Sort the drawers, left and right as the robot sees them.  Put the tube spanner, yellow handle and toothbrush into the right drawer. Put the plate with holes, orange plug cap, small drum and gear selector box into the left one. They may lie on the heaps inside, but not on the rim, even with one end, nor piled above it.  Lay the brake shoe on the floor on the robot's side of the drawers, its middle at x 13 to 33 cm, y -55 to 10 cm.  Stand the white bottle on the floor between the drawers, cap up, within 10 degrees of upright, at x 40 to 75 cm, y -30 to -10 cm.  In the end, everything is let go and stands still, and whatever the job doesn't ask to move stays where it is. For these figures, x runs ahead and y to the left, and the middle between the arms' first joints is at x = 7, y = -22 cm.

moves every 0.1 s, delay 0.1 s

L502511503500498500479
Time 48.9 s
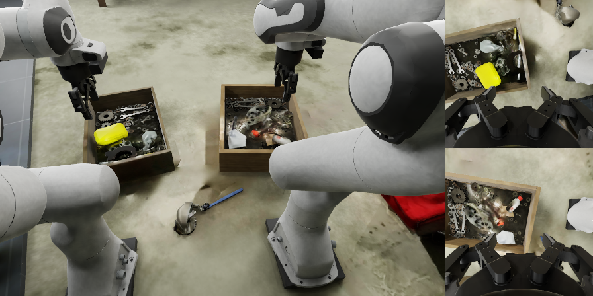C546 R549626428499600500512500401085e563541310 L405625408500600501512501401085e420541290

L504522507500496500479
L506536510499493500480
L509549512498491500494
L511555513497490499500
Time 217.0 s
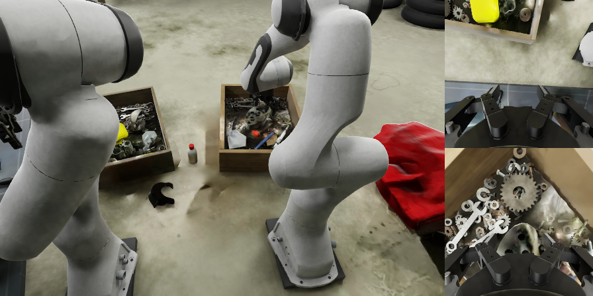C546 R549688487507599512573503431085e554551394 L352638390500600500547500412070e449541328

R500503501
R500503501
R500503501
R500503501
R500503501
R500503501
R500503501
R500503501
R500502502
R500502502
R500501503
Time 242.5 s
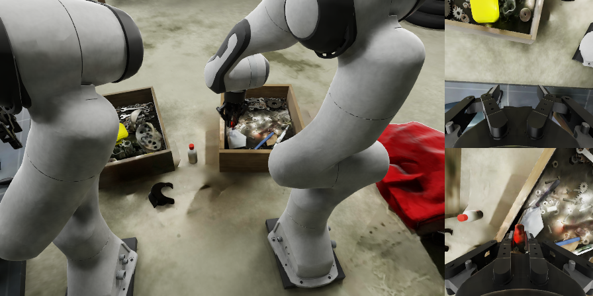C546 R507666438494600500588506548020e549534352 L352638390500600500547500412070e449541328

R447500493500503504490
R446500494500504504490
R444501495499503504490
R443503495499503504490
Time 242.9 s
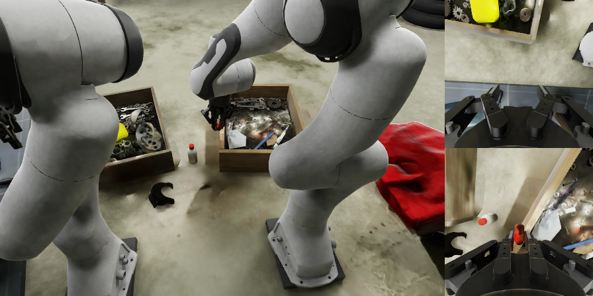C546 R494665433493600501589505545020e547534351 L352638390500600500547500412070e449541328

R444505496498502504490
R443507497498502503490
R442509498498502503490
R442510498498502503490
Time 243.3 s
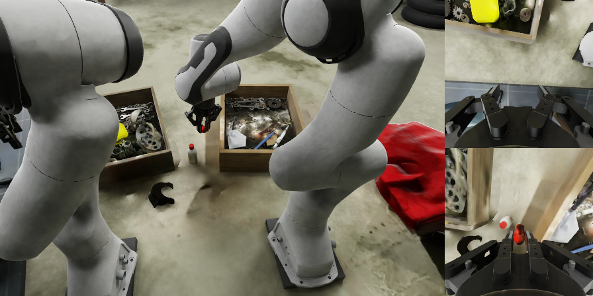C546 R481664429493600502590505543020e545535353 L352638390500600500547500412070e449541328

R440510497497502503490
R440509496497502503490
R440509496497502503490
R439509496497502503490
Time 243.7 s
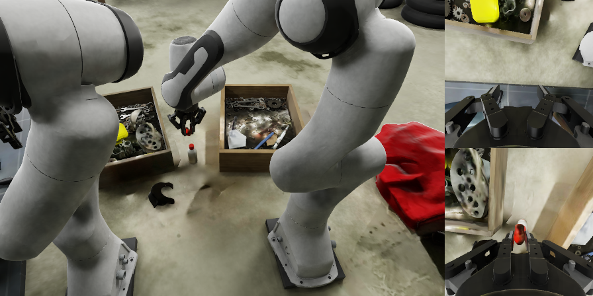C546 R467664425493600503591505541020e543536358 L352638390500600500547500412070e449541328

R439509495497502503490
R440509495496502503490
R440509494496502503490
R441509494496502502490
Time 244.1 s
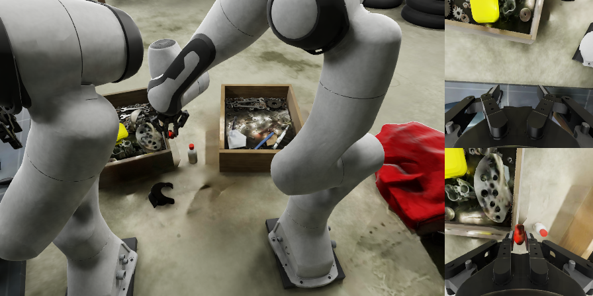C546 R452664422492600504592506538020e539538364 L352638390500600500547500412070e449541328

R442509494496502502490
R442510494496502501490
R441512495496502501490
R442513496496503501490
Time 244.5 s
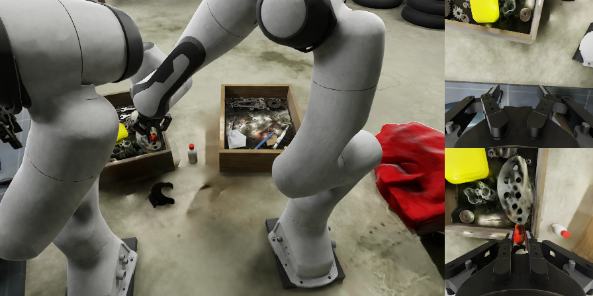C546 R438664417491600504593507537020e534541369 L352638390500600500547500412070e449541328

R444521496496503501490
R446527497496503501490
R451532497496503500490
R461529501496503500490
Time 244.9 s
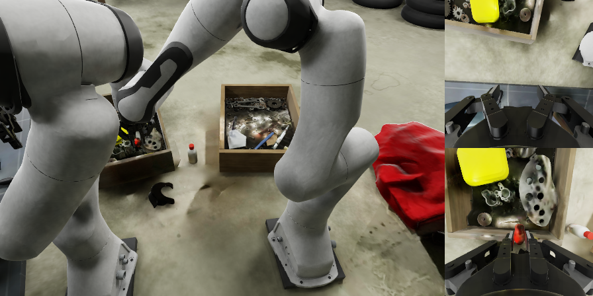C546 R425666413490599504594508534020e528546375 L352638390500600500547500412070e449541328

R471531504497502500490
R478531507498502500490
R483531508
R484529507
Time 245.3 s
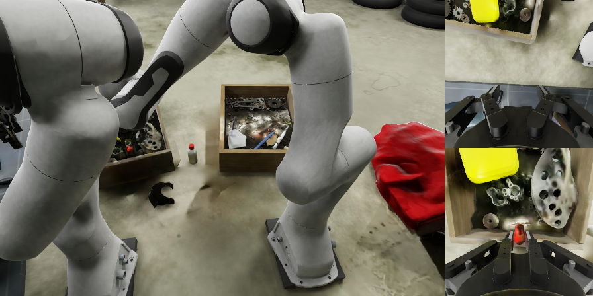C546 R420672411492600503594507532020e523550379 L352638390500600500547500412070e449541328

R485523507
R486521507
R487520508
R487521507
